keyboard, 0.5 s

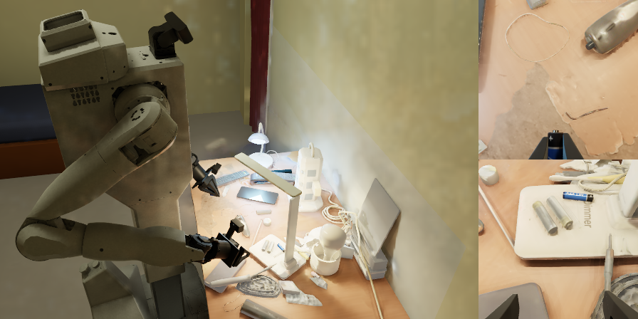R 8 1027 964, 62 58 53, 64 0 -77, 54. L -93 1070 1316, 65 72 -26, -35 -2 -94, 9. Camera 1141, 0 56 83, 100 0 0

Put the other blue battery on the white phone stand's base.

L> d68 r5 s74 e13 x9
